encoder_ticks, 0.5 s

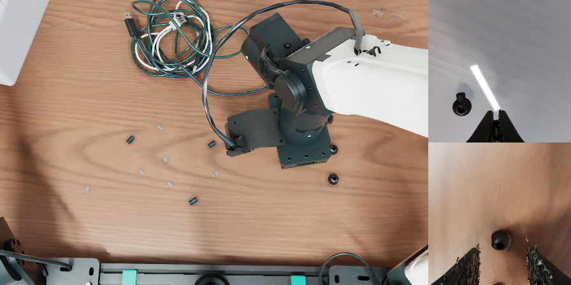R joints 36 96 48 -43 1 -65, 207 -111 34, 0 0 -100, 98 19 0, 34. L joints 21 140 118 -71 1 0, 431 428 45, -3 -1 -100, 37 -93 0, 6. Camera -8 -9 685, 32 2 -95, 3 -100 -1
2454,3135,2593,1562,2056,1306,34,2291,3644,3396,1245,2055,2053,6

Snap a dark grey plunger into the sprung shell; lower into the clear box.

2454,3135,2589,1562,2056,1306,35,2297,3643,3394,1256,2054,2044,0
